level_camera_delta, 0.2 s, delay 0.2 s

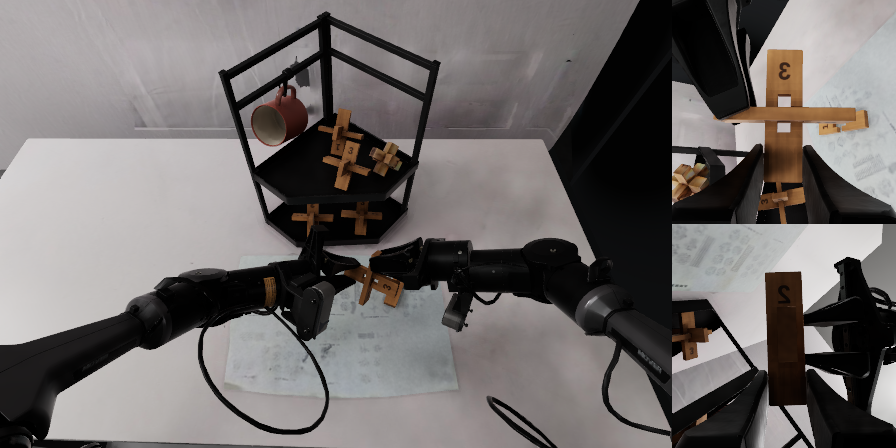R 66 508 281, -88 42 24, -46 -56 -69, 24. L 15 535 278, 83 43 36, -21 83 -52, 24. Camera 715, -1 82 57, 100 1 0

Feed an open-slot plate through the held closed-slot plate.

R502501501499500500488 L504501497500501501488
